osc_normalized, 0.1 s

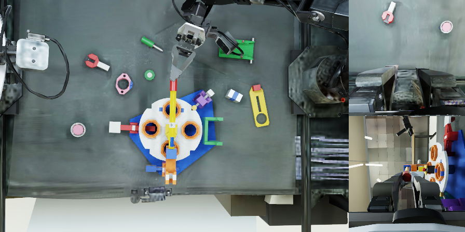R -9 -38 156, -95 31 1, -1 -1 -100, 16. L -7 287 241, 0 -8 -100, -100 0 0, 26. Camera -122 0 852, 3 -6 -100, 0 -100 6

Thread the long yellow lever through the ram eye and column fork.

[-0.011, 0.000, 0.000, 0.000, 0.000, 0.000, 1.00, 0.000, 0.000, 0.000, 0.000, 0.000, 0.000, 0.18]
